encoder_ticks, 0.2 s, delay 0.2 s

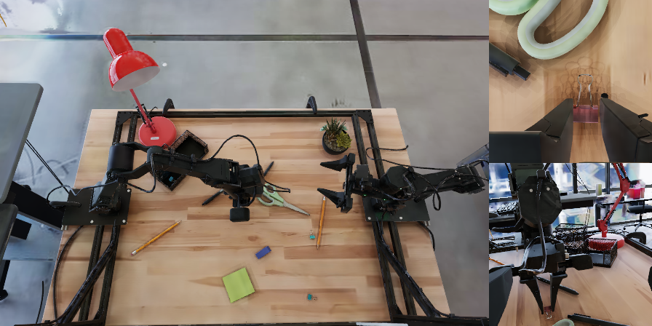R joints 9 1 1 2 23 3, 30 -220 192, 24 97 1, 97 -24 -7, 80. L joints 3 120 81 -31 2 5, 20 -1 23, -2 -34 -94, -100 4 1, 14. Camera -305 23 1026, 42 -2 -91, -2 -100 1
2151,2064,2054,2069,2309,2087,80,2083,3411,2971,1690,2070,2104,14

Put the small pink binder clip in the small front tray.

2151,2064,2054,2069,2309,2087,80,2082,3369,3001,1620,2070,2102,0
